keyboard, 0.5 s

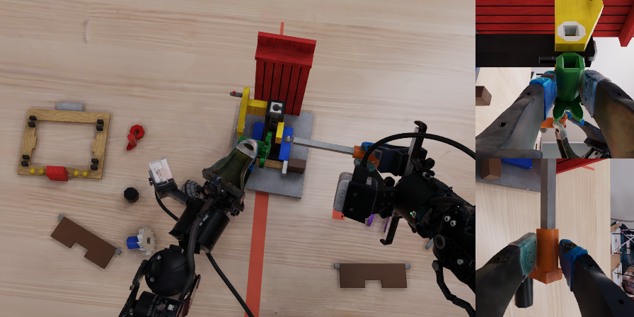R 167 784 280, -39 61 69, 14 -71 70, 16. L 18 788 291, 52 -1 86, 0 -100 -1, 18. Camera 909, 0 94 33, 100 0 0

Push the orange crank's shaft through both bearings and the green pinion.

R> x16 L> d4 r1 w9 q2 x18
